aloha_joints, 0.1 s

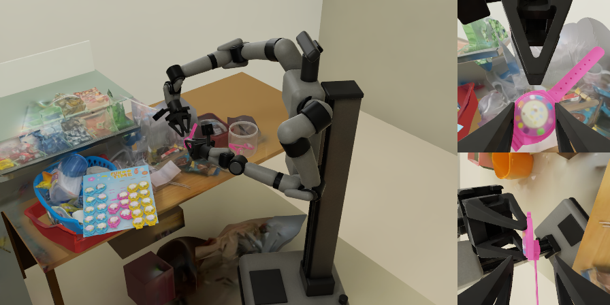R joints -55 49 -50 -83 38 62 -81, 427 -180 265, -29 69 -66, 53 -46 -71, 37. L joints 27 10 -34 -127 -27 6 -29, 406 -140 244, 58 -81 -4, -79 -56 -24, 37. Camera 427 1519 1322, -9 -82 -56, -99 11 0
[0.470, 0.183, -0.594, -2.213, -0.477, 0.113, -0.512, 0.41, -0.966, 0.857, -0.876, -1.444, 0.662, 1.086, -1.419, 0.41]

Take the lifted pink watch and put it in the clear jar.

[0.467, 0.181, -0.592, -2.214, -0.475, 0.108, -0.514, 0.29, -0.968, 0.855, -0.882, -1.441, 0.660, 1.083, -1.422, 0.42]
